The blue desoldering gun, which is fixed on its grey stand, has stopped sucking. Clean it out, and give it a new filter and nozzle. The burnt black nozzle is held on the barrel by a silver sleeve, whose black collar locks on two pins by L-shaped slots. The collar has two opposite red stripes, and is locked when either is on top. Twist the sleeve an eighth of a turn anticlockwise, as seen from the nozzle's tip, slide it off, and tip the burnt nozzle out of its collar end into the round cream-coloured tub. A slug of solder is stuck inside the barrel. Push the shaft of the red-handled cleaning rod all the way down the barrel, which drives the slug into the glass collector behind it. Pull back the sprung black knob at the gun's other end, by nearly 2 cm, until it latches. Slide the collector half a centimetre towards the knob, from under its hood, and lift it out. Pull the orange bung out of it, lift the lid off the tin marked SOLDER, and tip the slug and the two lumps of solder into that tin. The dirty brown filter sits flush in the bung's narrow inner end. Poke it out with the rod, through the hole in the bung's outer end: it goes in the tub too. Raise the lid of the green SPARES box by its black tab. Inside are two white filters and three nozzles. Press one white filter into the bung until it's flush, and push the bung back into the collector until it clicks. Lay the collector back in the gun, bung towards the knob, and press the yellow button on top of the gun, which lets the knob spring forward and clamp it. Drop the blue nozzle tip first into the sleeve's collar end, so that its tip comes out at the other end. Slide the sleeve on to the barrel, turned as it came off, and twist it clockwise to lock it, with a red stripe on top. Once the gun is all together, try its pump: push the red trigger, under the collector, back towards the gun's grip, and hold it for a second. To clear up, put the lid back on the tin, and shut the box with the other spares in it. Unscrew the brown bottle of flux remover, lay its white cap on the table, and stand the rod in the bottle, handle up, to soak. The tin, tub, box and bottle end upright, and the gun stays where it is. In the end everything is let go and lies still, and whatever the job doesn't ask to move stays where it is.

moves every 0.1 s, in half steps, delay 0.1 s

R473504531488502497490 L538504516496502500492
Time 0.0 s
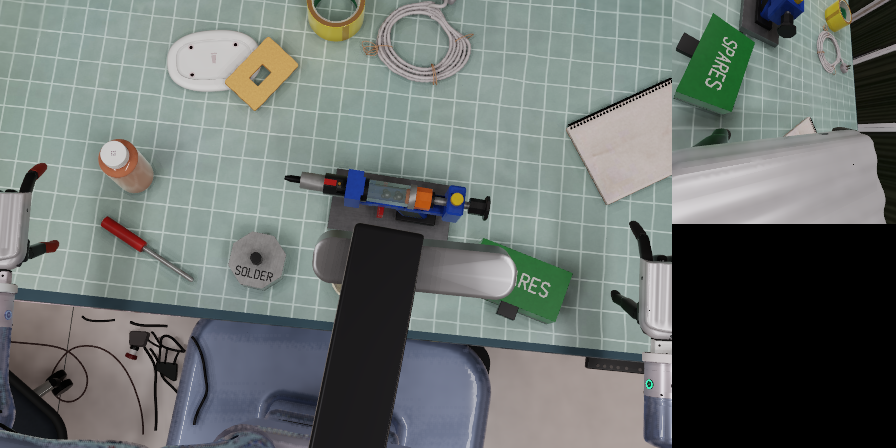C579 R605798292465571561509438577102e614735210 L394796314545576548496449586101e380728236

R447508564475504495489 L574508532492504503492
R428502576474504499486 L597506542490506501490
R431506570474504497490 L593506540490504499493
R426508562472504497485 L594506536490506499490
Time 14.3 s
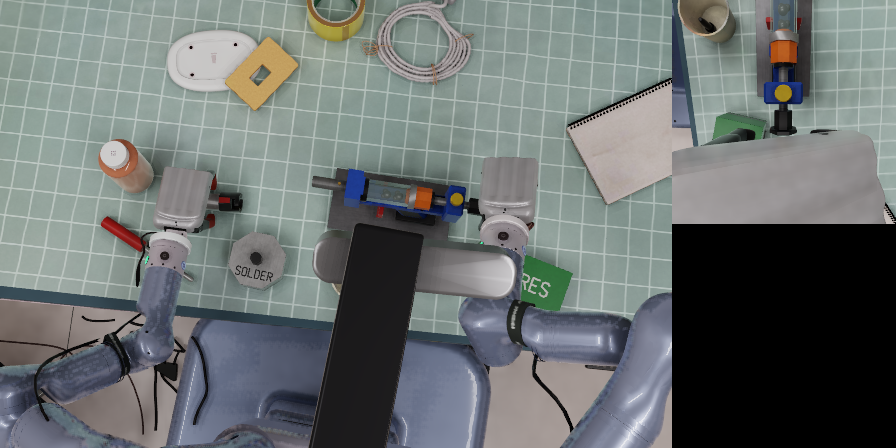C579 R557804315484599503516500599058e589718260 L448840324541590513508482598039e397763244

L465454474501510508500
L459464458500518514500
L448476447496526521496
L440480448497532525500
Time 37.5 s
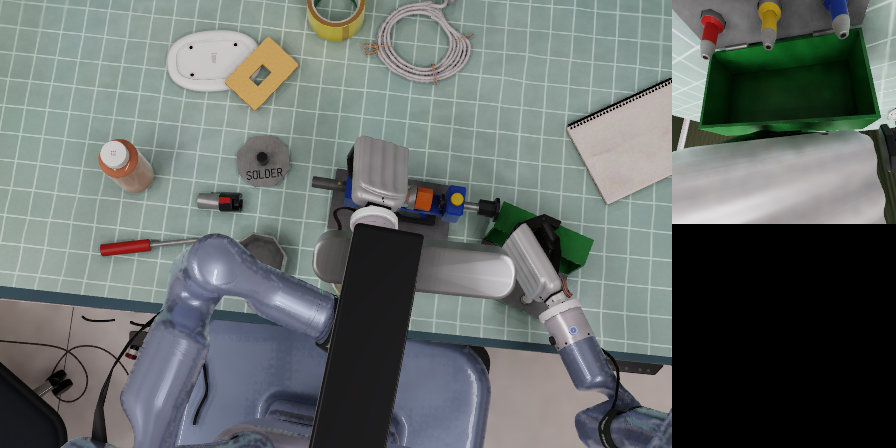C579 R583821309546561564419500559000e608746230 L518803323519598506517491598049e464736283

R499502506
hold
hold
hold
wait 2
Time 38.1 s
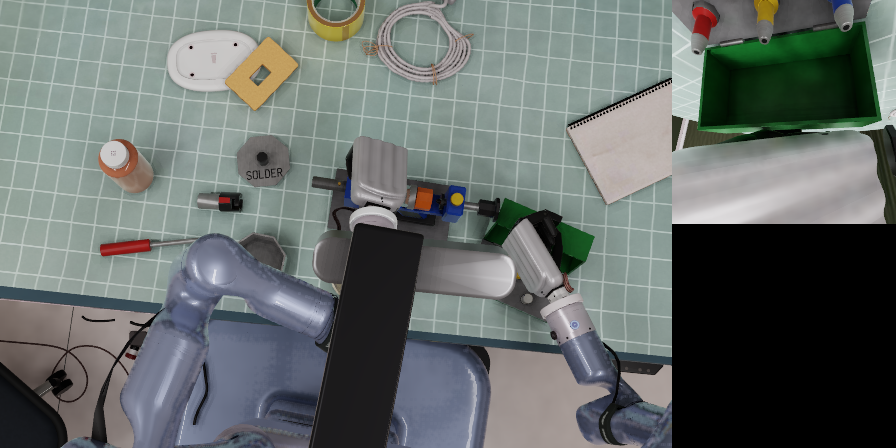C579 R584821310546561564419500559000e607746231 L517803322519598506517491598049e464736283

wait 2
L502516500
L502530500
L500538500
L498538502
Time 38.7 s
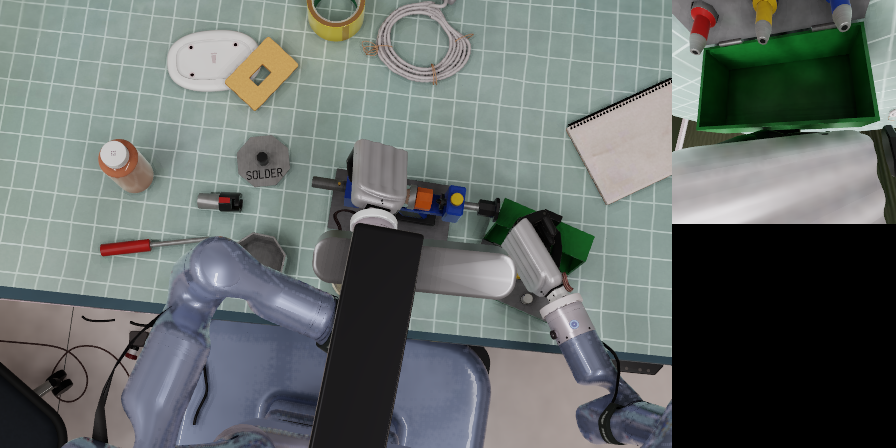C579 R584821310546561564419500559000e607746231 L518807322519598505516492598049e464738282

L498534502500500502496
L498530502
L500524502
L500522500e513502495
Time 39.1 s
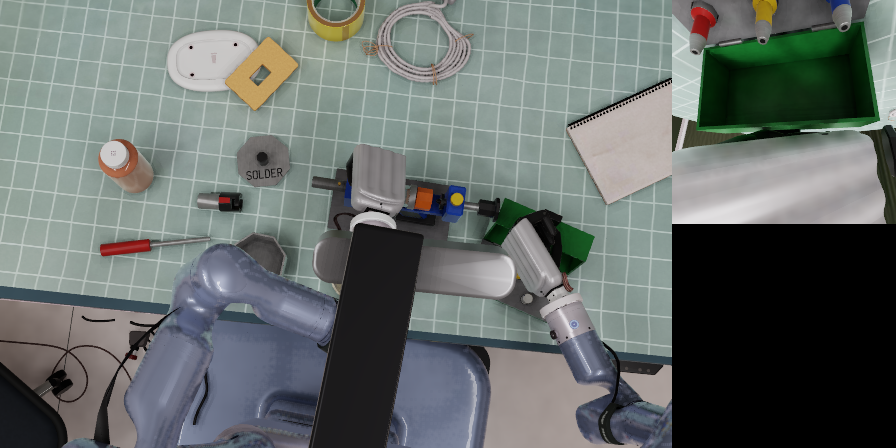C579 R584821310546561564419500559000e607746231 L518813322519598505516492598049e465742281

L500512502502500500460e512496497
L500504502502500502460
L500500502500500502472
L500498502500500502472
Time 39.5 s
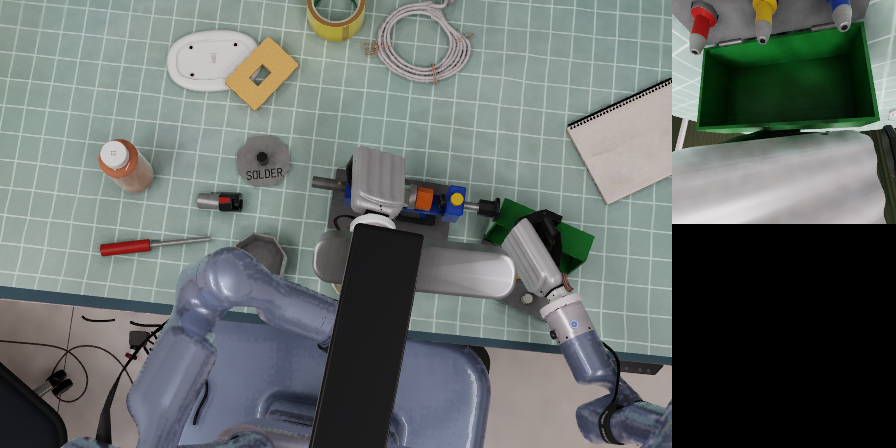C579 R584821310546561564419500559000e607746231 L518816322519598506516491598031e467742280

L498500500500500502472
L498500500
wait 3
R494474485498502504500 L504498500
R491448471497502506500 L508496499
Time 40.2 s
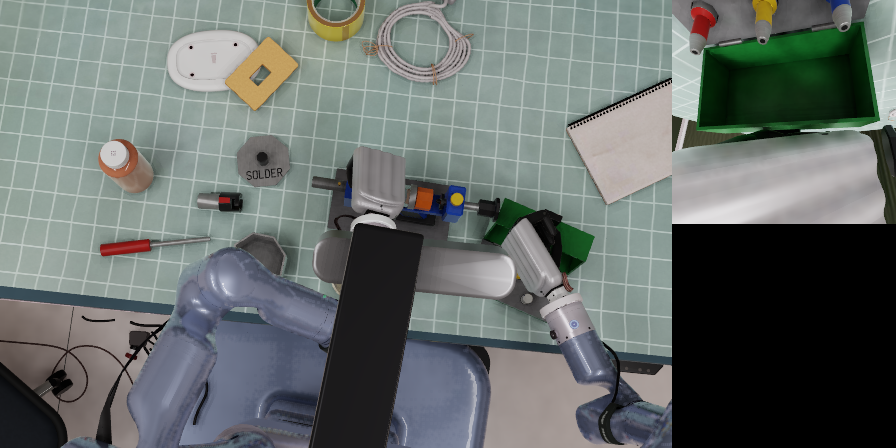C579 R583821309546562564419500558000e607744231 L518816322518598506516492598031e467742280

R485434492488510519514 L510496499
R478434518481518530508 L512496499
R466430538478520537507 L510478499
R464434540474520539506 L508462499
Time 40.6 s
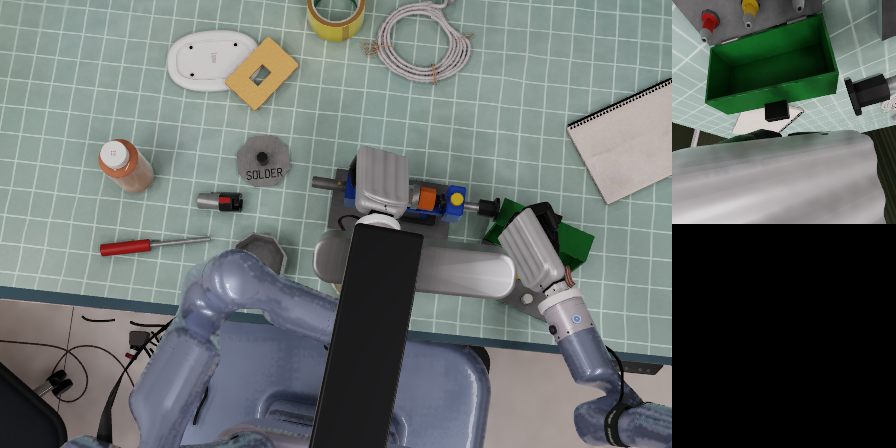C579 R578809310539575553425493566005e610731232 L519815322517598505516492598031e468741279

R462432542476520539509 L504448504e501458512
R462432540476520539508 L502446502e499456512
R464438536478520537511 L498444504
R466440536480518534509 L496448502502500496490
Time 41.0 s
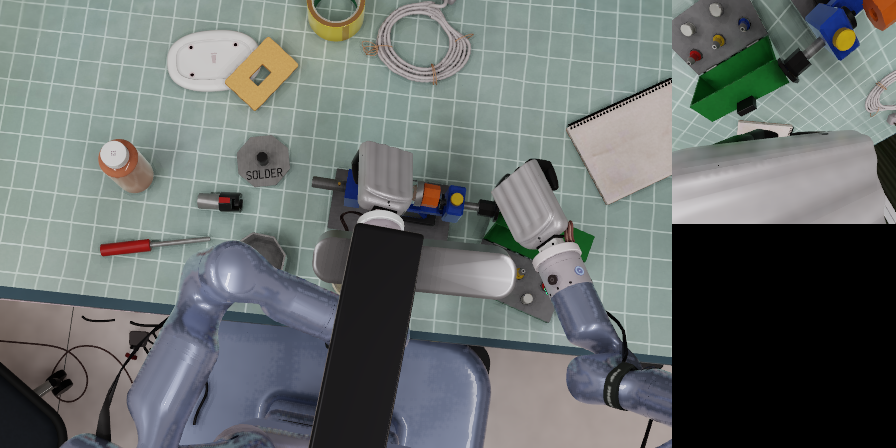C579 R570796318520593532440486579013e606713237 L519806322517598505516492598031e467735282

R463446532480518534513 L464456506495498489490
R463448532481518532511 L433464509488496481490
R440456525478526539526 L415468515488492479490
R418462519474532543523 L421472513488494479490
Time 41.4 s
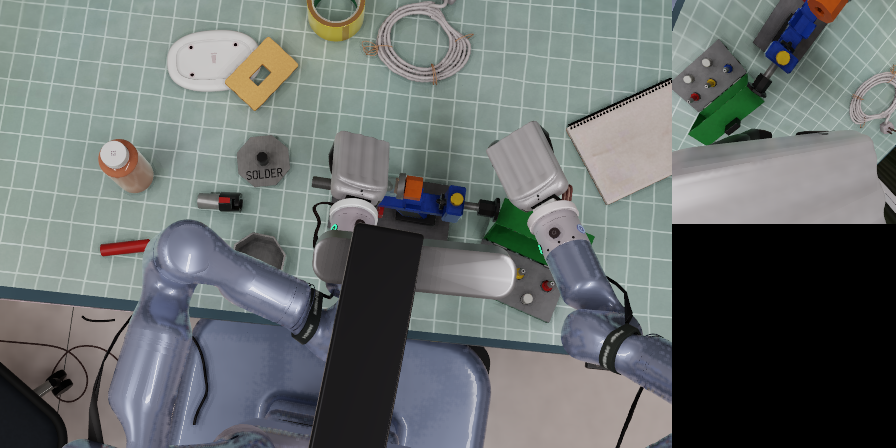C579 R560785324494599513460486590035e598699241 L508797323527596499513497599031e452728286

R406476506478530539518 L433478511490496483490
R411488498481530532511 L443480510492496485490
R411498492481532530507 L472486505495498490490
R409498492481534528500 L494492503
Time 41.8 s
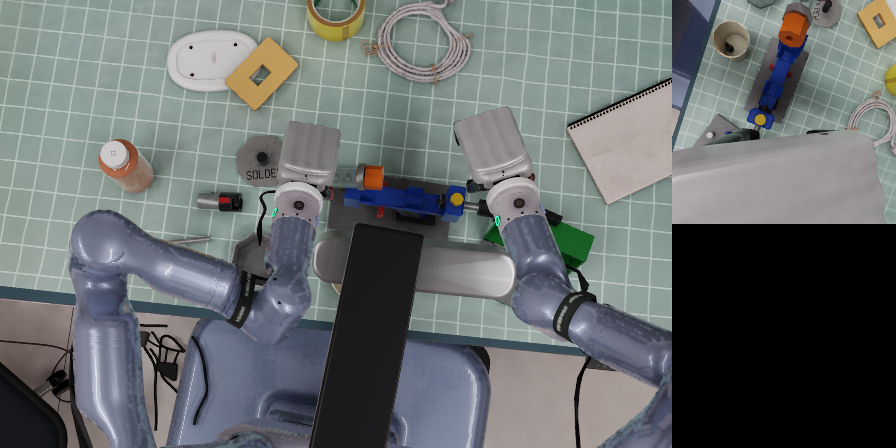C579 R543782325472596503481492598049e587692249 L497794325536593495510502599031e436724287

R413496491481532526500 L506496499
R417494495483532526500 L504498500
R429494498486528522500 L504498500
R439498497490522517500 L504498500
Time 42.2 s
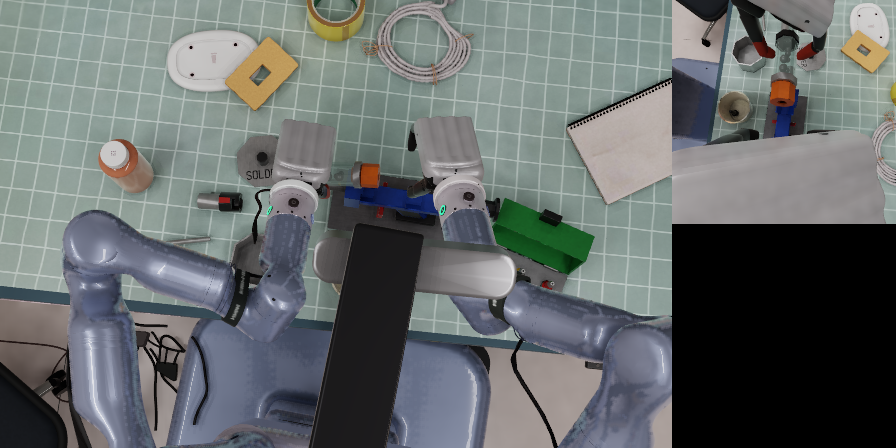C579 R525782323454589498505505600050e574690257 L496794325536593494510503599031e434724287

R470498501495512509500 L504498500
R494498501
R504498504
R504498504
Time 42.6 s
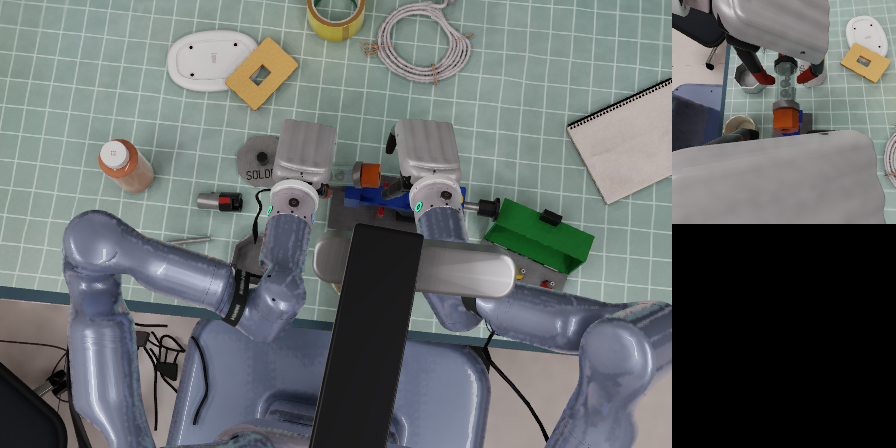C579 R519782322448586498511509599050e569690259 L496794325537593494510502599031e434724287

R504498504
R504498504
R504498502
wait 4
R494512501
R486526500
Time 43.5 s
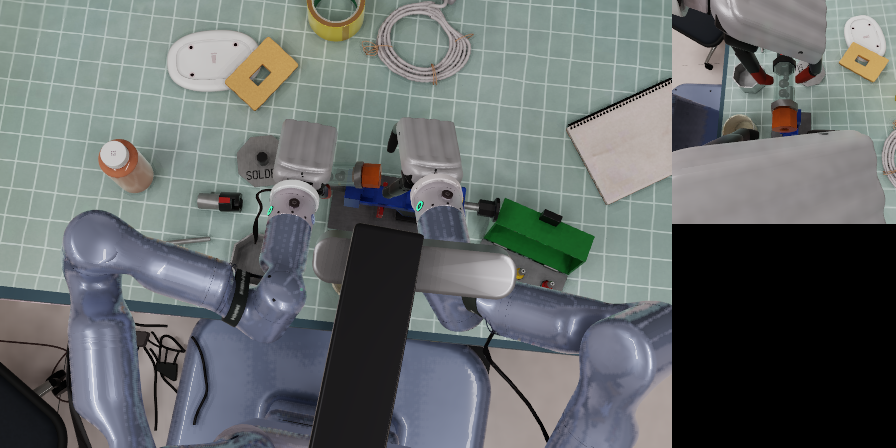C579 R519782323449586499512508599050e569691259 L497794325537593494510502599031e434724287

R482532498500500502496
R484530498
R486528500
R486528500
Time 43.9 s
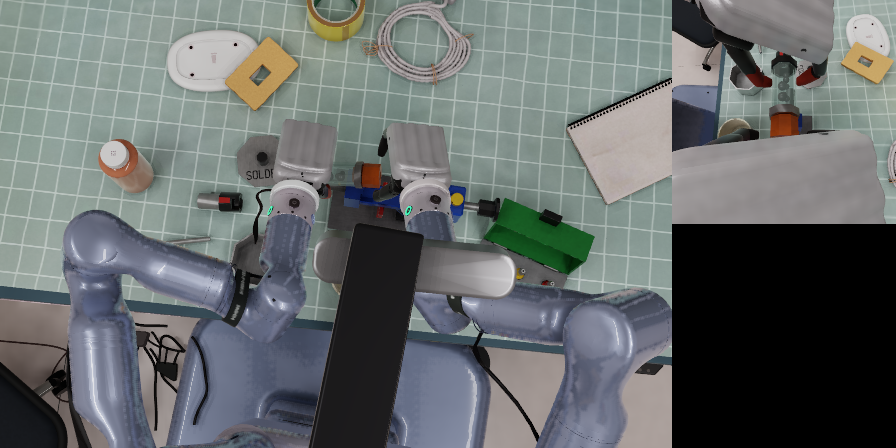C579 R516787322448585499512508599050e567695263 L497794325537593494510502599031e434724287

R490522501
R490520501500498500500
R496510500500498500460
R500506498498500500460
